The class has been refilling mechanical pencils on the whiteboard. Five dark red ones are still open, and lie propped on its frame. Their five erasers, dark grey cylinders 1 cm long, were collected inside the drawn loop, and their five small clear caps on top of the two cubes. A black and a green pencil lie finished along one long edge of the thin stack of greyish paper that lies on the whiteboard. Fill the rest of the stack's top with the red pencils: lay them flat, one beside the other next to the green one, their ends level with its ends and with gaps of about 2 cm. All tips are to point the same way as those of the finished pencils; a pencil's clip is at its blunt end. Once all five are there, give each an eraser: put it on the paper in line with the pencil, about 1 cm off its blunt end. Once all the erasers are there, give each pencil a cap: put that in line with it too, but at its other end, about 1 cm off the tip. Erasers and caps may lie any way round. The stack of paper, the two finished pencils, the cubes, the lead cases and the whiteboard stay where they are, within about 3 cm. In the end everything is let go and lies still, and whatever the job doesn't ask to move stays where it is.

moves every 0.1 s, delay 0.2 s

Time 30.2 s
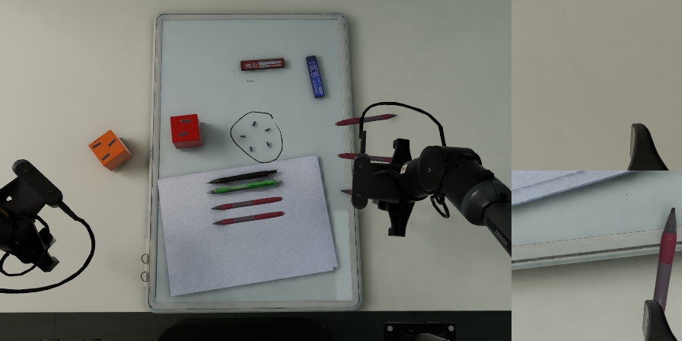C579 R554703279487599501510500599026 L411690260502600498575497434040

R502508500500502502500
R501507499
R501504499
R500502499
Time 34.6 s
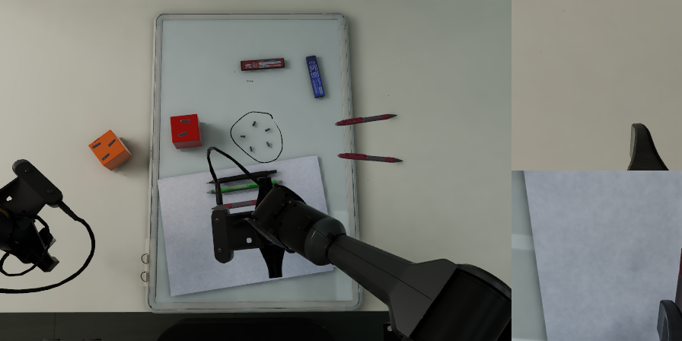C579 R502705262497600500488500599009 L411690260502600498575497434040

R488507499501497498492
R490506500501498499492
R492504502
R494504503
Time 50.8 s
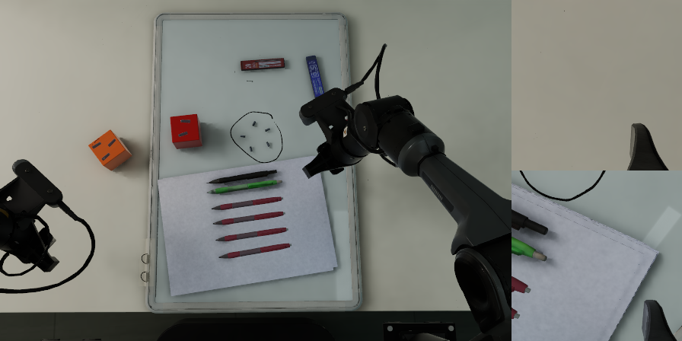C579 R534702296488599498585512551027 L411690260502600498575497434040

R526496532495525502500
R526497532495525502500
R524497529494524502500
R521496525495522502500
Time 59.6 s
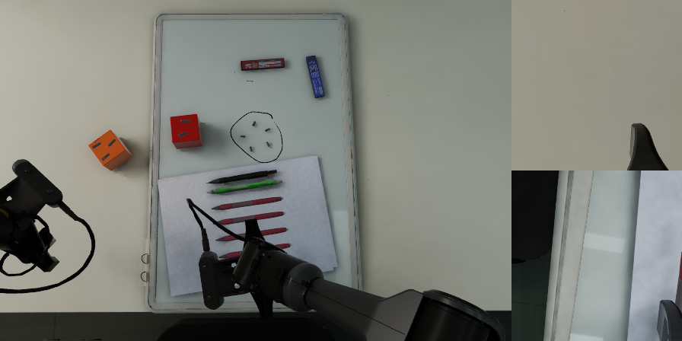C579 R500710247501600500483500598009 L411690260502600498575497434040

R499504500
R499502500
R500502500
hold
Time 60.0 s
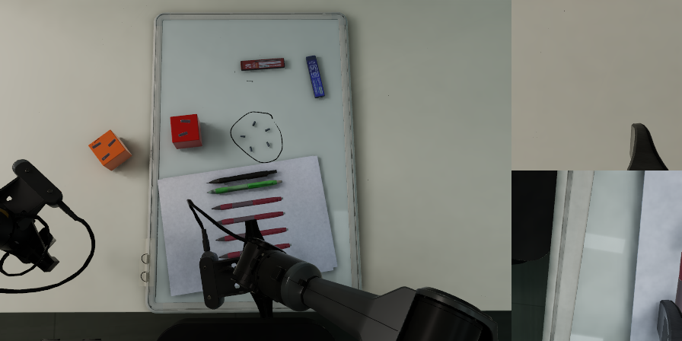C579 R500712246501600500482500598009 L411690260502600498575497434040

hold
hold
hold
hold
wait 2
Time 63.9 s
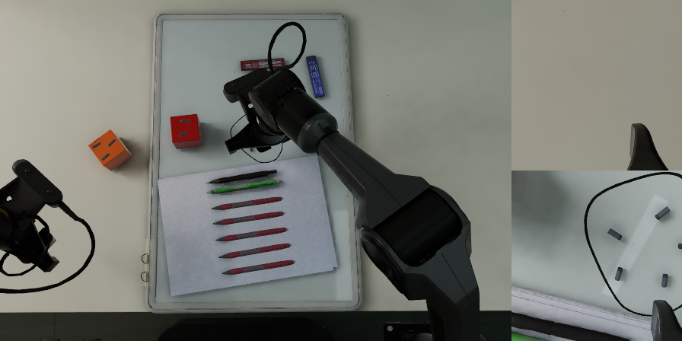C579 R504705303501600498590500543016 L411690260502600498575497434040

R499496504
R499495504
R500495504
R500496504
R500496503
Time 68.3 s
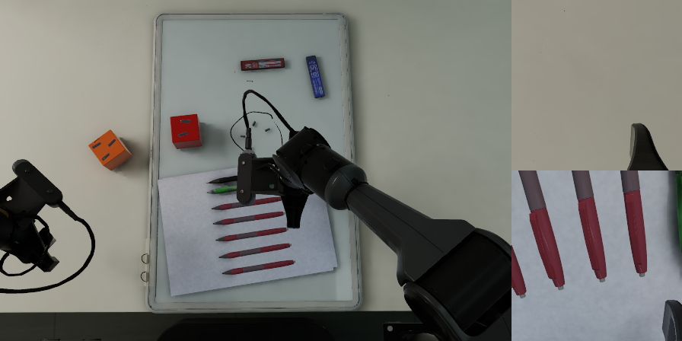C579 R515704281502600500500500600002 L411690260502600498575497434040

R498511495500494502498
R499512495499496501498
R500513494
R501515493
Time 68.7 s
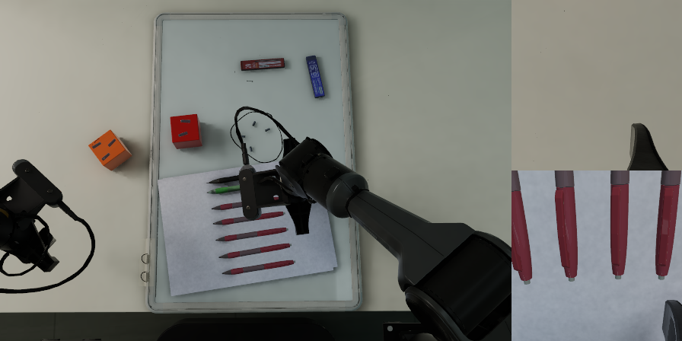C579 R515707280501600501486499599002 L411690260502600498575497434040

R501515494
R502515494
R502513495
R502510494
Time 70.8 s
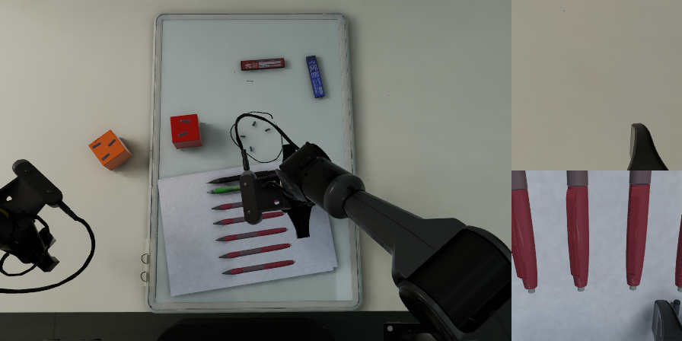C579 R515710278501600499486501599015 L411690260502600498575497434040

R491476513501525501500
R489478515501527501500
R487481517501527501500
R487486517500527501500
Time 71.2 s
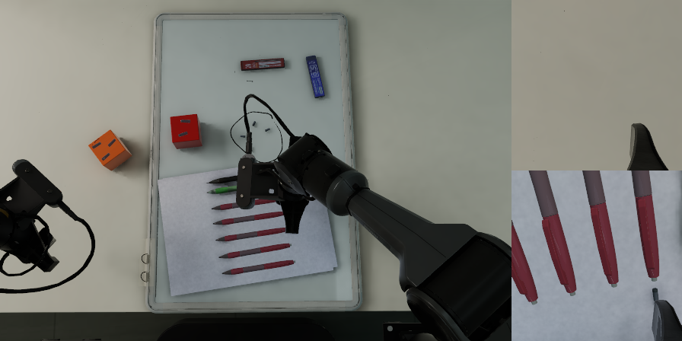C579 R513704281500600500509500600015 L411690260502600498575497434040

R488491517499527500500
R488493516499527500500
R488494516499528500500
R488495517499528500500
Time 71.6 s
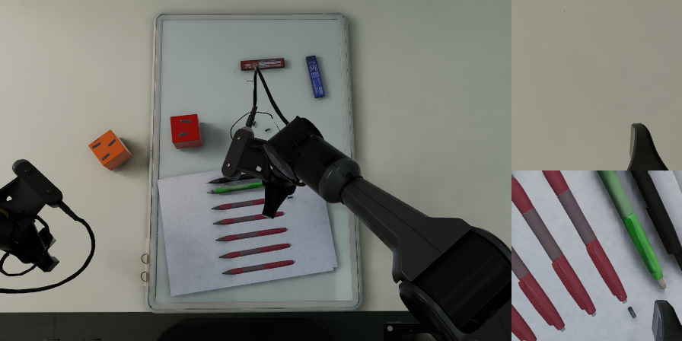C579 R509700286500600501537500593015 L411690260502600498575497434040

R487495518499528500500
R488496518500527500500
R488496518500527500500
R488496517500527500500
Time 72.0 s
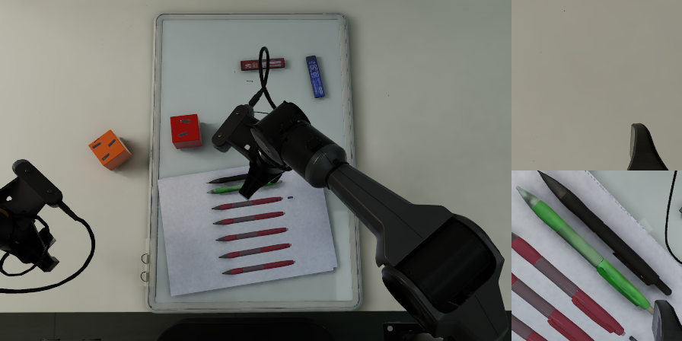C579 R504700291500600500562500578015 L411690260502600498575497434040

R489496518499527500500
R489496518499527500500
R493496512500519500500
R494496511500519500500
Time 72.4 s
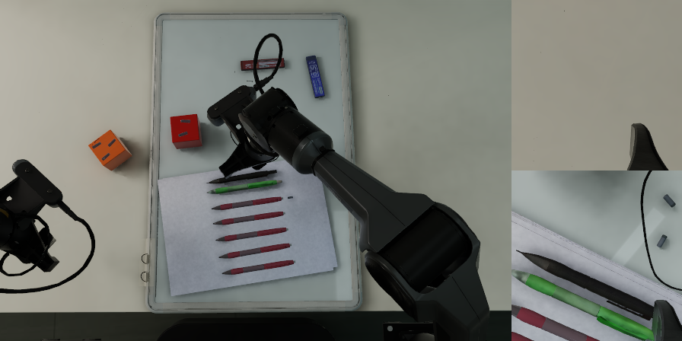C579 R500701296499600500582501557015 L411690260502600498575497434040

R494496510500518500500
R494496510500517500500
R496498509500516499500
R497500507500515499500
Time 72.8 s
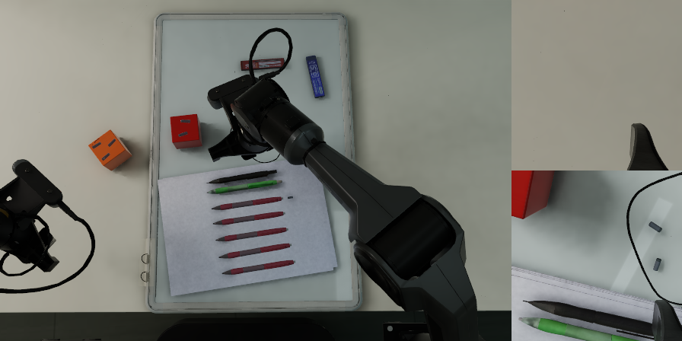C579 R497701300499600500592501539015 L411690260502600498575497434040

R498500506500513499500
R499501504500509500500
R500502504501505500500
R500501503
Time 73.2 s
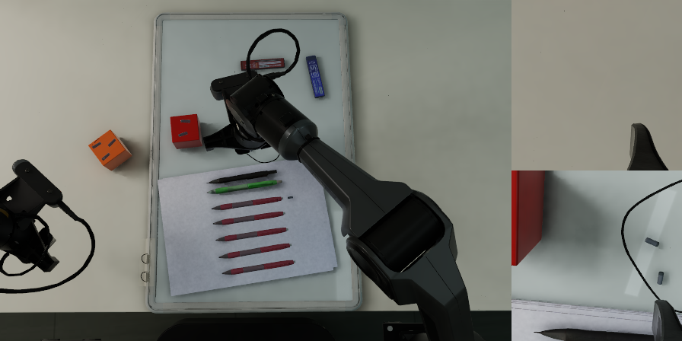C579 R496703301499600499597501525015 L411690260502600498575497434040

R500500503
R500499502
R500499502
R500498502
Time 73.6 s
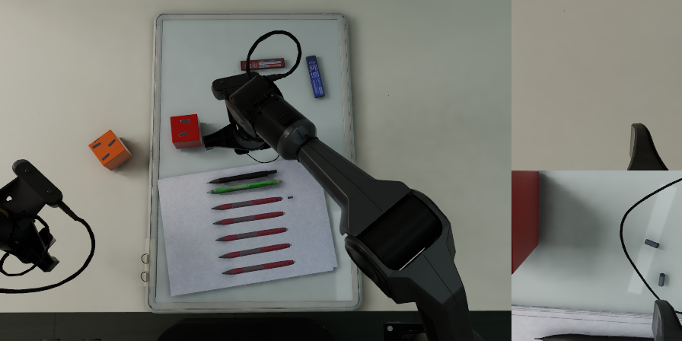C579 R496704301500600499597501523015 L411690260502600498575497434040

R501498502
R501498502
R501498502
R501498502
R500499502
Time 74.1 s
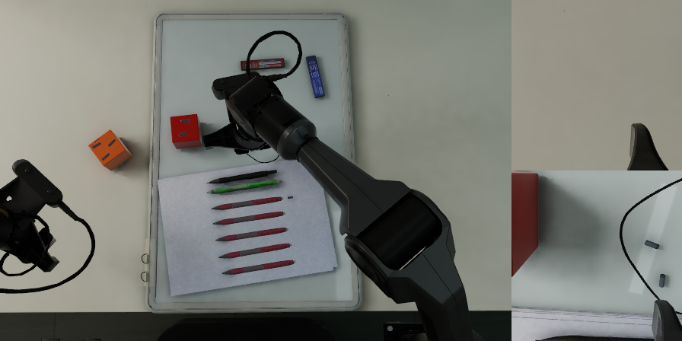C579 R496704301500600499598501522015 L411690260502600498575497434040

R500499501
hold
hold
R500509501
R500519502
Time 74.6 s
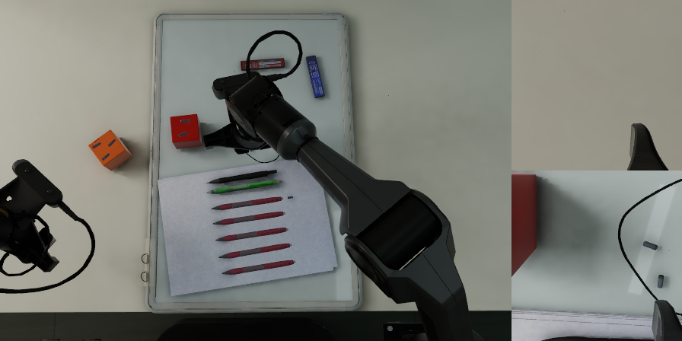C579 R496704301500600499598500522015 L411690260502600498575497434040

R500525502
R501529500
R502525499
R502520499
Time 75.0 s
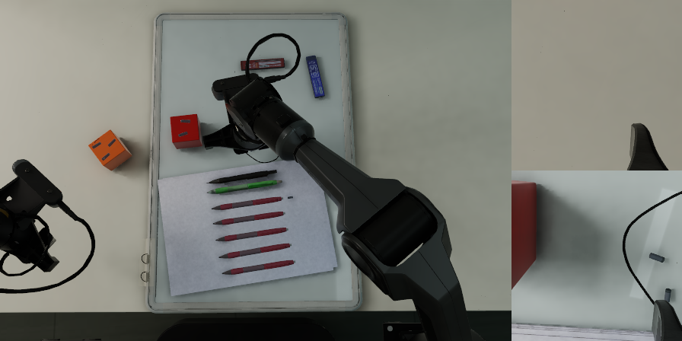C579 R496708302499600500598501522015 L411690260502600498575497434040

R502515499
R502512499
R502509499
R502507498
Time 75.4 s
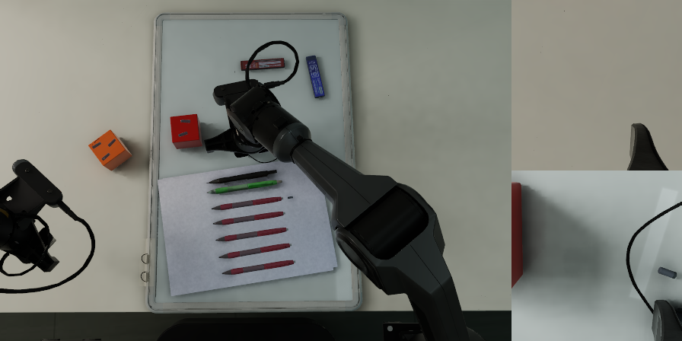C579 R496713302499600500598501522015 L411690260502600498575497434040

R502505498499500499484
R502504499499500499484
R502496498
R501488498
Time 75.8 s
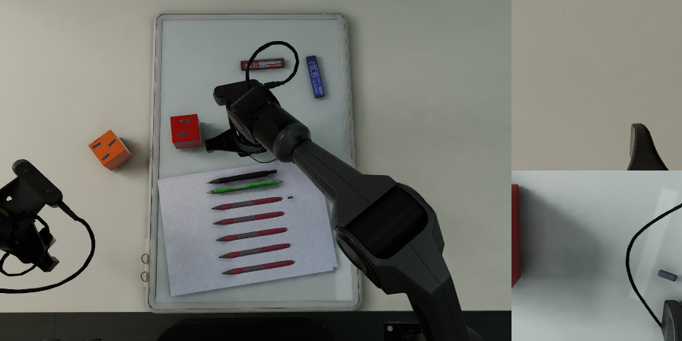C579 R496714303499600501597501522003 L411690260502600498575497434040

R502482497499498499500
R501475498499496499500
R503473494500488500498
R506475489500480500498
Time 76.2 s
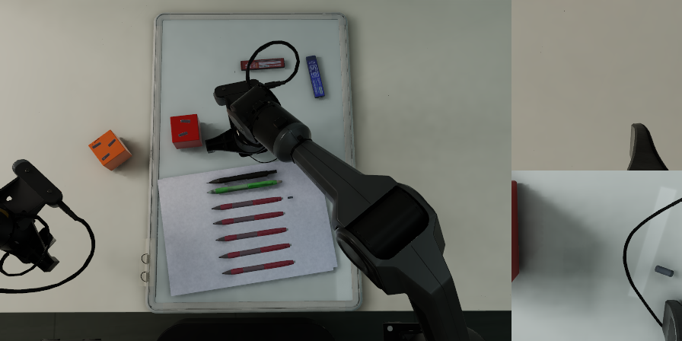C579 R496712302500600500597500522002 L411690260502600498575497434040

R510482483500475500498
R512489479499473499498
R513494477499473499498
R510496478500473500498
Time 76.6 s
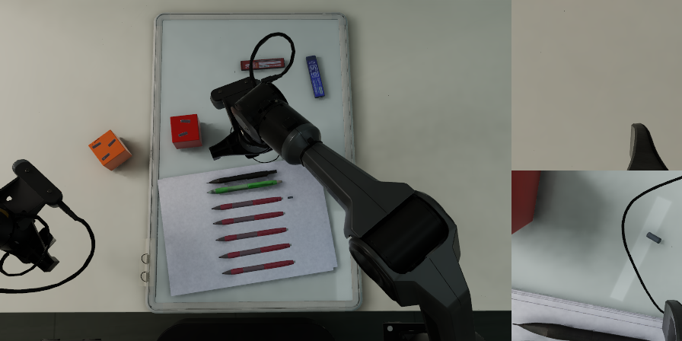C579 R499705299500600500591500541002 L411690260502600498575497434040

R509497478500473500498
R508497478500472501498
R508498478500472501498
R508498478500472501498
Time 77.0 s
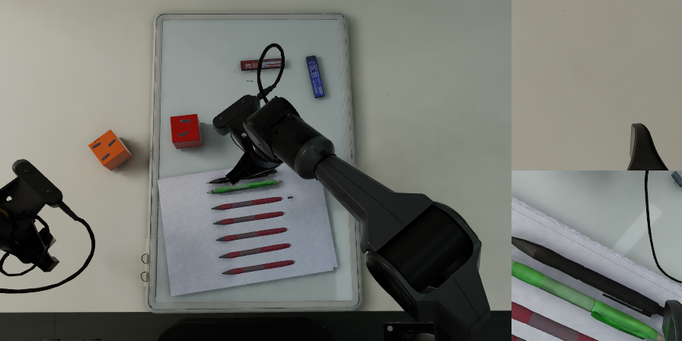C579 R504705293502600499576500565002 L411690260502600498575497434040

R508499478500473501498
R508499478500473501498
R509500478501473501498
R509500478501473501498
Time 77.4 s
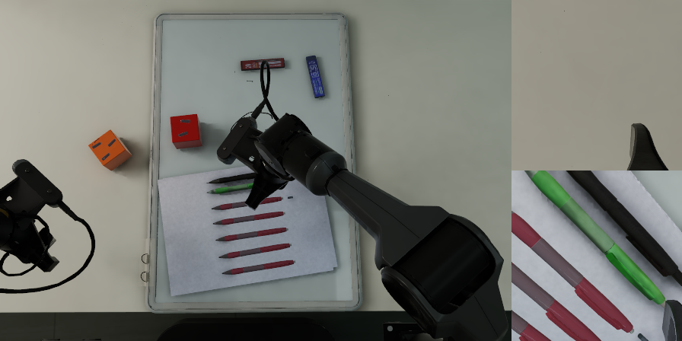C579 R508705286502600499553500585002 L411690260502600498575497434040

R509501478500473501498
R508501478500473501498
R508502478500473501498
R508503478500473501498
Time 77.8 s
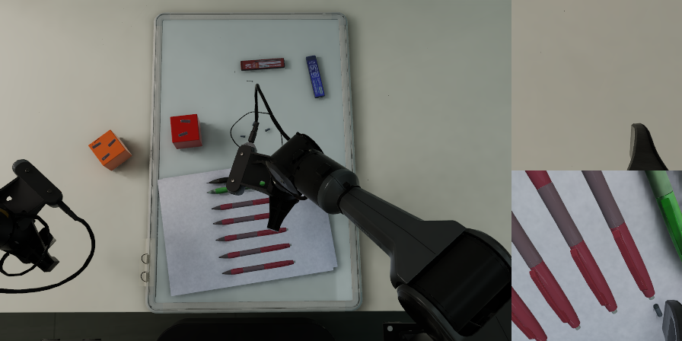C579 R512705280502600499527500596002 L411690260502600498575497434040

R505502484500481501498
R503504487500481501498
R502505489500481501498
R502504490500483501498
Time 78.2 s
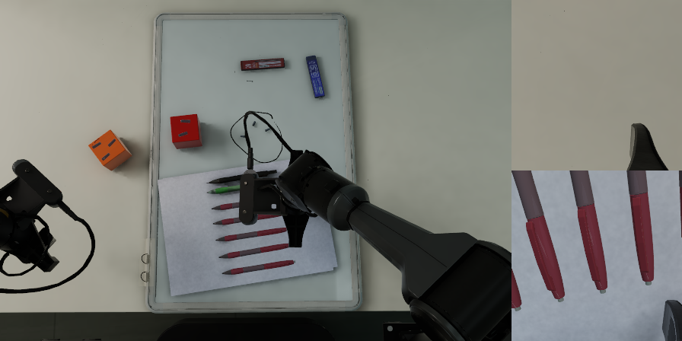C579 R515707274502600500501500600002 L411690260502600498575497434040

R500505492500490500498
R498506495500495501498
R498507497
R499507496
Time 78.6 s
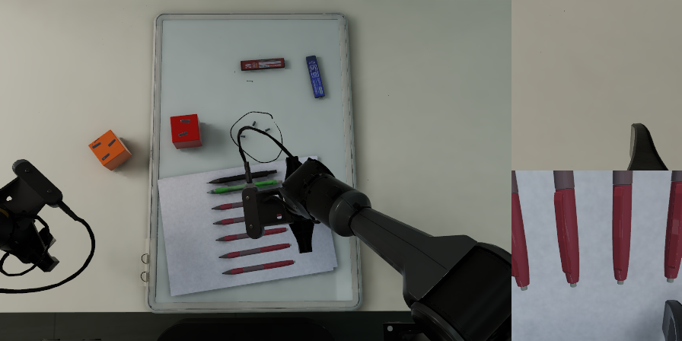C579 R516708272501600500486500599002 L411690260502600498575497434040

R500509496
R502511496
R502511496
R502508496
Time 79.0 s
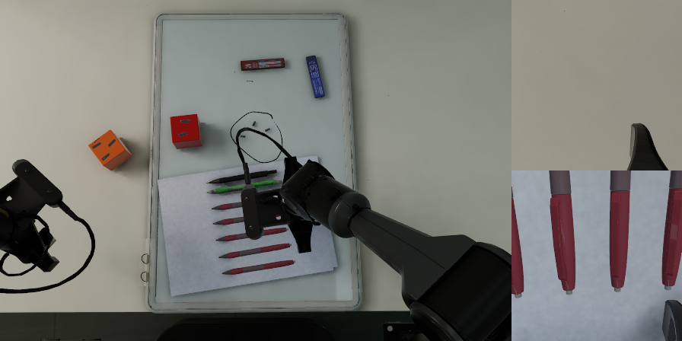C579 R515710273500600502485498599002 L411690260502600498575497434040

R501506496
R501504496
R502504496
R501504496
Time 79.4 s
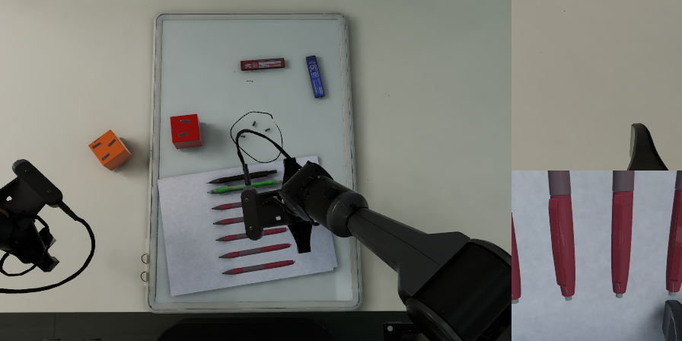C579 R515711273500600502485498599002 L411690260502600498575497434040

R501504496
R501503496
R501502497
R500501498
hold
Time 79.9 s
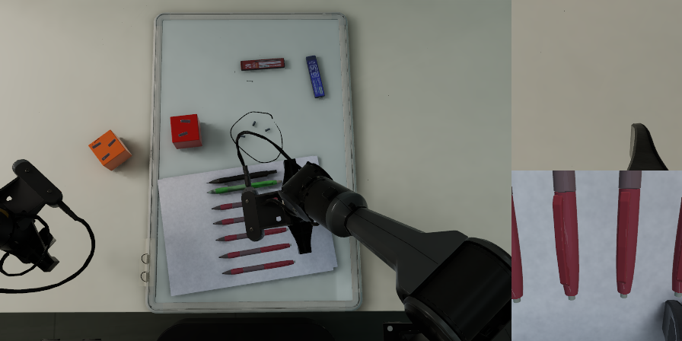C579 R516712272500600501484499599002 L411690260502600498575497434040

hold
hold
R500498500500500500514
R500497500500500500514
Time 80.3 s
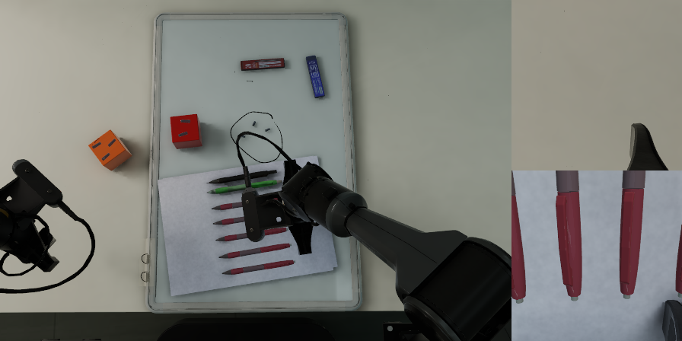C579 R516712272500600500484500599002 L411690260502600498575497434040

R500485500500500500510
R500474500
R497465510500497500500
R494461521501495500500
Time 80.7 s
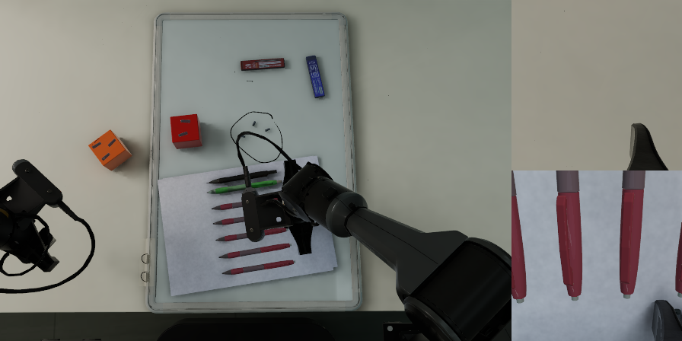C579 R516711272500600500484500599015 L411690260502600498575497434040

R489467532502493501500
R489475539502493501500
R489484542502492501500
R490492542500492499500
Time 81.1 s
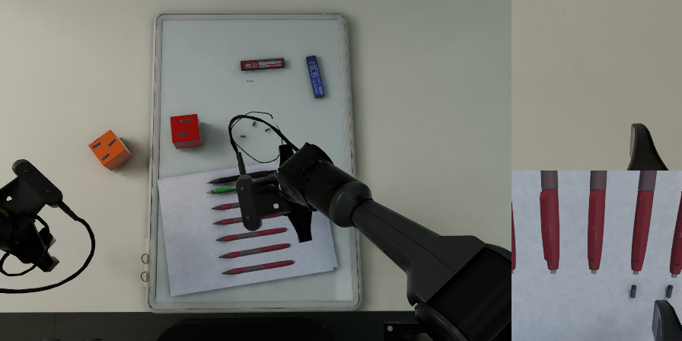C579 R513702278500600501478499598015 L411690260502600498575497434040

R490495542500492499500
R490495542500492499500
R490496541500493500500
R491496537500493500500
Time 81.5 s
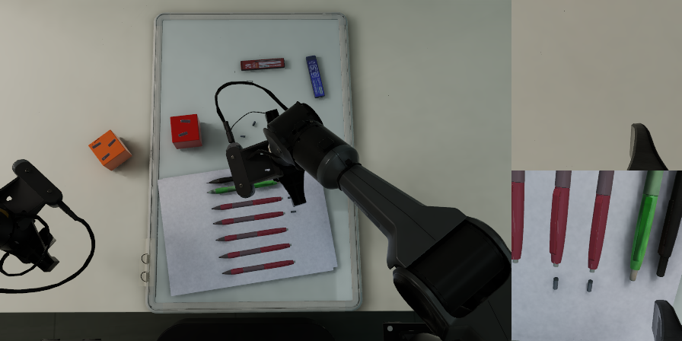C579 R509700292499600502470498595015 L411690260502600498575497434040

R493496529500495500500
R495497523500496500500
R496497520501496500500
R496497518501497500500
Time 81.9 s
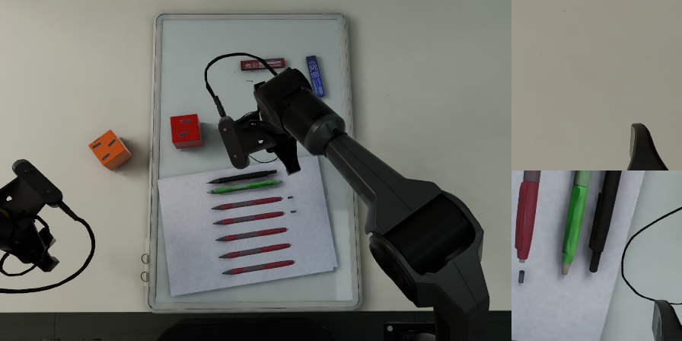C579 R506701304499600503463497593015 L411690260502600498575497434040

R497496515501497500500
R498496512
R500498508
R501501506500499499500
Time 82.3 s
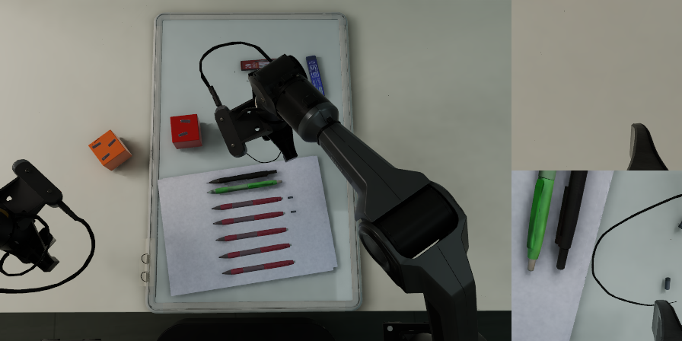C579 R504701309498600504459496591015 L411690260502600498575497434040

R501503505
R501503505499499499500
R501501505
R501498504
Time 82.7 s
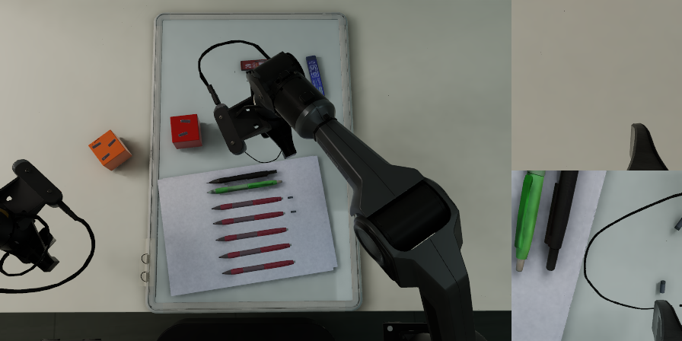C579 R504703311498600503458497591015 L411690260502600498575497434040

R501496503
R501495503
R501494502
R501494502
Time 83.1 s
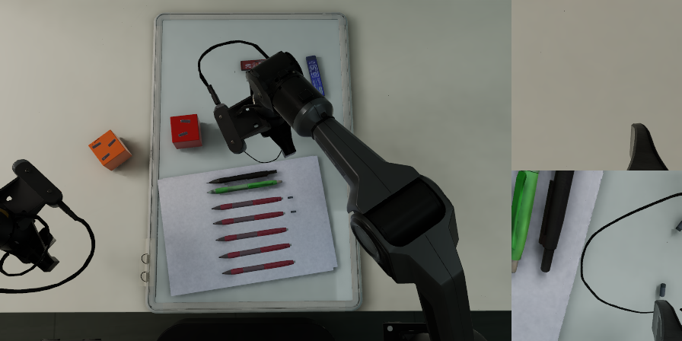C579 R504705311499600502457497590015 L411690260502600498575497434040

R501494502
R501495502
R501497502
R501498501
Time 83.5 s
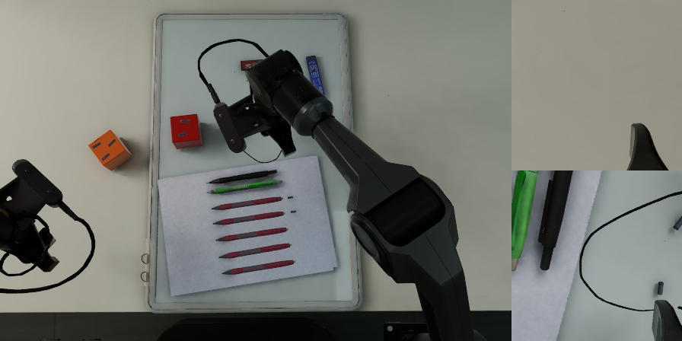C579 R504704312499600502457497590015 L411690260502600498575497434040

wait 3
R500510501
R500521502
R500527503499499499500
R500530503
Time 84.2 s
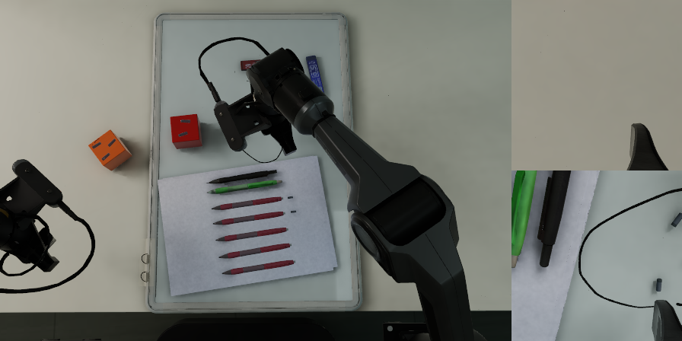C579 R504704312499600502458498591015 L411690260502600498575497434040

R500526502
R498519504
R498513504
R498510503
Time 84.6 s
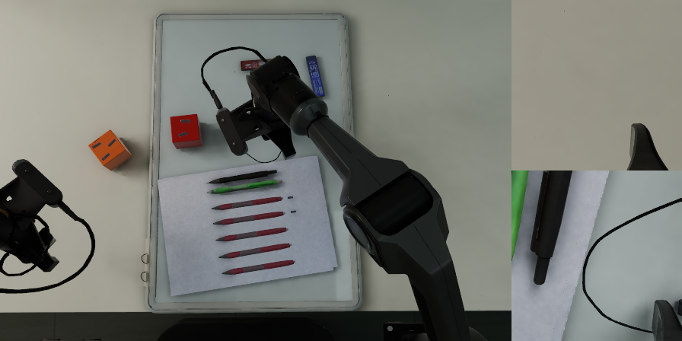C579 R505712311501600499457501590015 L411690260502600498575497434040

R499508502
R500508501
R500506501500500500485
R500504501500500500484
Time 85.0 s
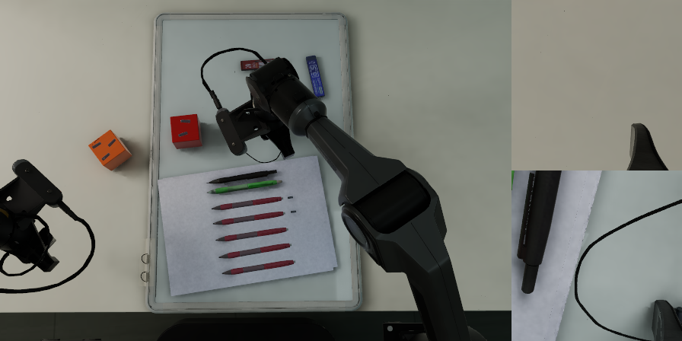C579 R504714312500600500457500590015 L411690260502600498575497434040

R500493499
R500483499500501500500
R503478487500503500500
R506475476500505501500
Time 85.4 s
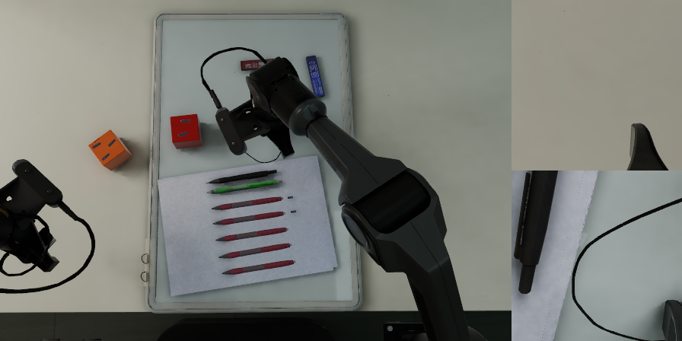C579 R504714312500600500457500590002 L411690260502600498575497434040

R508479467501507501498
R507488462501507501498
R505494460502507501498
R505496460502507501498
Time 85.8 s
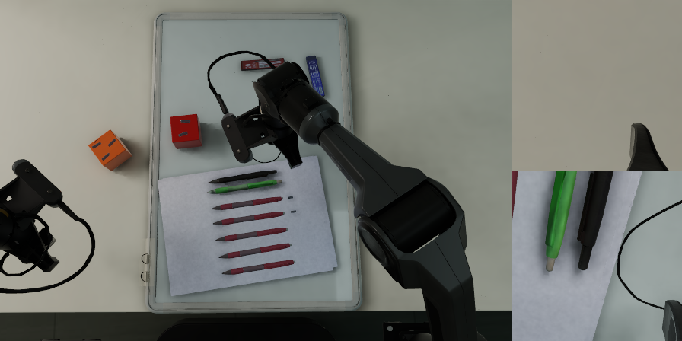C579 R508706304502600498462502592002 L411690260502600498575497434040

R506496460502507501498
R507496461502507502498
R507497461502506502498
R508497461502506501498
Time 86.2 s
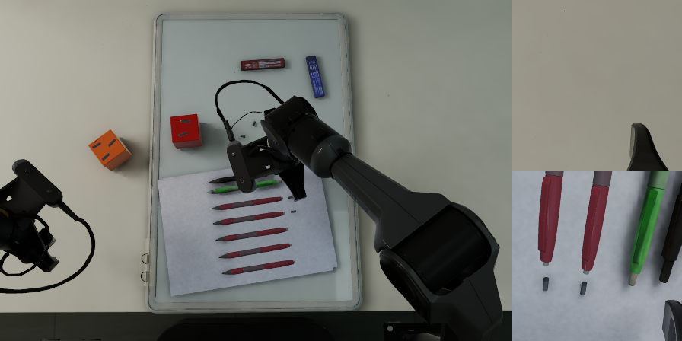C579 R511705291502600498469502595002 L411690260502600498575497434040

R507498460501506501498
R507499460501507501498
R508501461502507501498
R507503465502506501498
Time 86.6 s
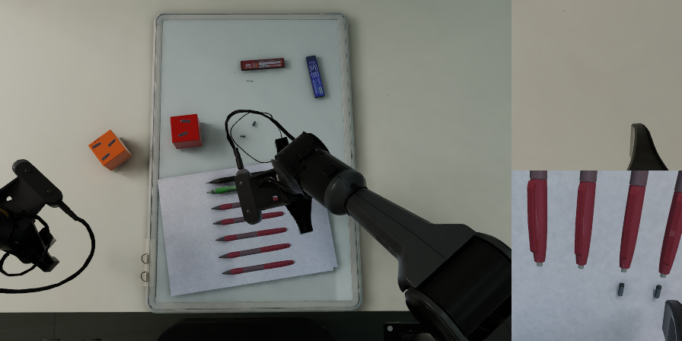C579 R514703277502600498475503597002 L411690260502600498575497434040

R505503473502505501498
R503509483502503501498
R501513490502502501498
R501514493
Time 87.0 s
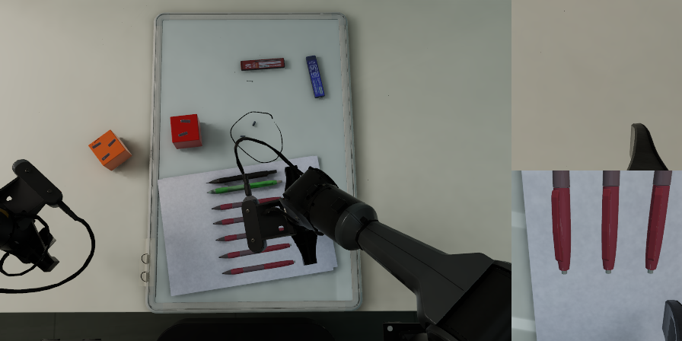C579 R517704267502600498482503598002 L411690260502600498575497434040

R501514494501501501498
R501514496
R501514497
R501514498
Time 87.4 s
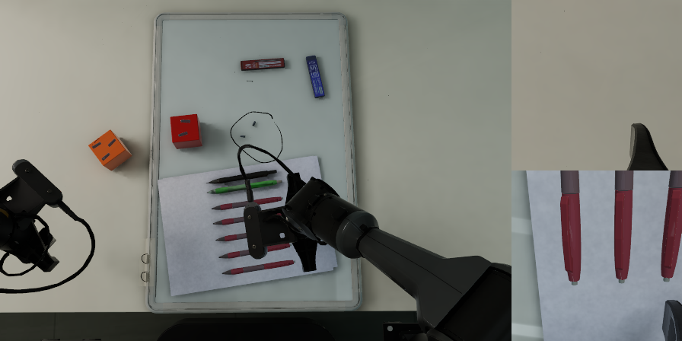C579 R517707265500600499484501599002 L411690260502600498575497434040

R502514498
R503514498
R502511497
R502508497
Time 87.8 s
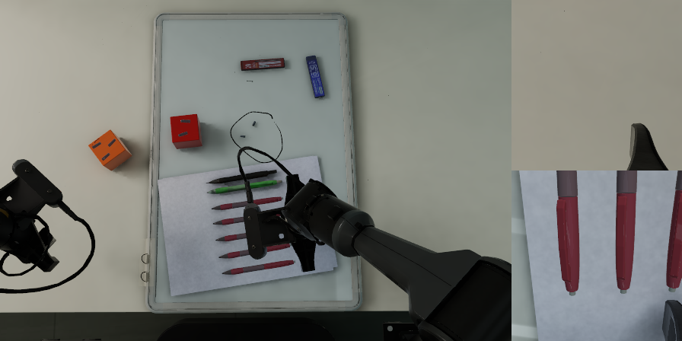C579 R517710265500600499484501599002 L411690260502600498575497434040

R502506498
R502505498
R502505497
R502504498
